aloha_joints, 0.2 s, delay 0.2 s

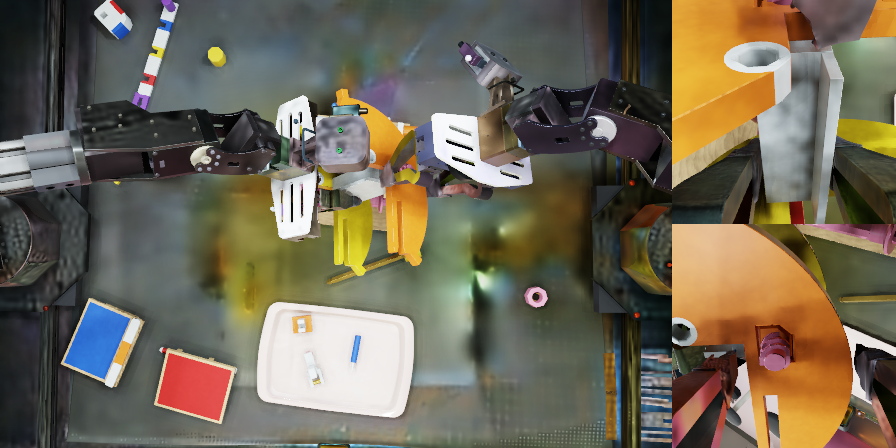R joints -24 -16 29 33 47 53, 67 -79 224, -16 63 -76, -10 -78 -62, 61. L joints 15 4 18 -32 31 30, 69 -16 177, -11 -68 -73, -98 -3 18, 27. Camera -6 -4 846, 4 1 -100, 1 -100 -1
[0.264, 0.062, 0.309, -0.552, 0.541, 0.520, 0.43, -0.424, -0.288, 0.499, 0.579, 0.816, 0.920, 0.97]

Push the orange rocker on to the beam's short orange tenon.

[0.264, 0.062, 0.309, -0.554, 0.539, 0.523, 0.00, -0.451, -0.352, 0.489, 0.563, 0.920, 0.926, 1.00]
